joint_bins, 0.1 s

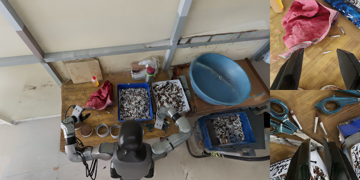R joints -95 -76 90 -1 -12 -42 59, 257 -172 56, 2 6 -100, 25 97 6, 16. L joints 11 73 50 -1 -39 42 -67, 250 325 143, 68 -45 -57, -54 -84 1, 47. Camera -121 1 1166, 48 1 -88, 5 -100 2

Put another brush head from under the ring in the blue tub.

129 129 128 128 127 129 127 50 128 128 128 128 128 128 128 147
